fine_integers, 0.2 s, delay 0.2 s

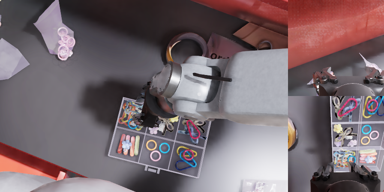R 280 67 37, -5 33 -94, -99 -14 1, 37. L 300 454 204, 75 -29 -59, -40 -92 -5, 89. Camera 118 -14 1052, 19 7 -98, 36 -93 0
27973,6653,3707,-21834,19065,3825,3713,29963,45370,20428,26223,-5769,13386,8940

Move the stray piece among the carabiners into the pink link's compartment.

27475,6531,4706,-19905,21880,4033,3714,29963,45371,20429,26223,-5769,13386,8940
